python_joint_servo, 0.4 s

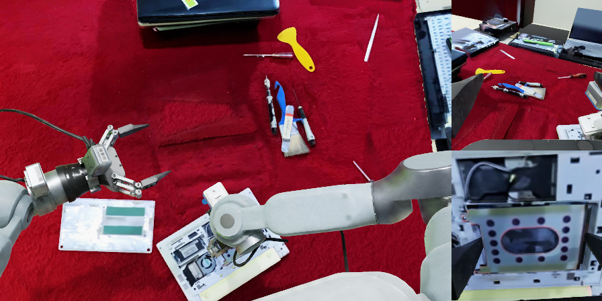R joints -35 66 -59 90 112 -27 68, 194 -25 15, -7 -2 -100, 25 -97 0, 97. L joints 33 -32 39 -83 -55 -23 50, 387 72 299, 12 -97 -20, -98 -14 11, 100. Camera 130 24 1329, 20 -6 -98, -30 -95 0
right.servo_j([-0.615, 1.155, -1.025, 1.566, 1.959, -0.466, 1.192])
right.gripper.move(0.097)
left.servo_j([0.570, -0.553, 0.684, -1.454, -0.960, -0.407, 0.873])
left.gripper.move(0.100)

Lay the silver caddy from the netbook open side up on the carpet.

right.servo_j([-0.614, 1.152, -1.022, 1.577, 1.965, -0.466, 1.203])
right.gripper.move(0.070)
left.servo_j([0.569, -0.559, 0.684, -1.442, -0.967, -0.414, 0.890])
left.gripper.move(0.101)
